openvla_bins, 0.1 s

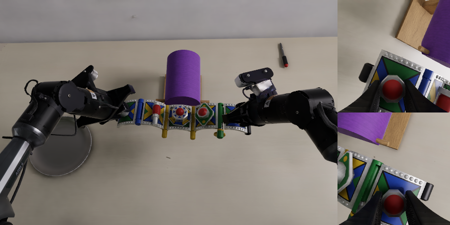R 175 2 699, -31 7 95, 93 -19 31, 26. L -124 -5 728, 40 12 91, 81 -51 -29, 26. Camera 872, -3 -43 -90

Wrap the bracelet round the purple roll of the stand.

128 128 128 128 128 127 1 128 128 128 128 128 128 0
